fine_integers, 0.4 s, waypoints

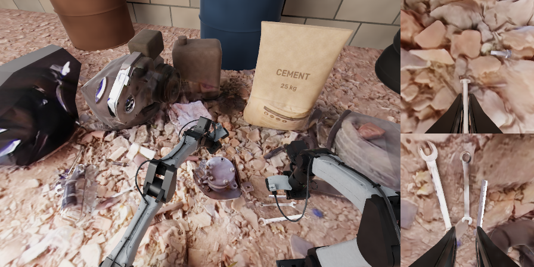R 241 -293 111, -2 2 -100, 100 -3 -2, 25. L 550 -71 26, 28 -62 -73, -91 -43 1, 10. Camera -51 41 850, 64 -2 -77, -5 -100 -2
24096,-29316,11115,-22342,-21620,-12,2517,54994,-7120,2643,21959,-13874,8576,951

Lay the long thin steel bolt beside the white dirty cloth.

24040,-29325,11032,-22396,-21585,-48,2630,55033,-7142,2674,21950,-13904,8554,2318
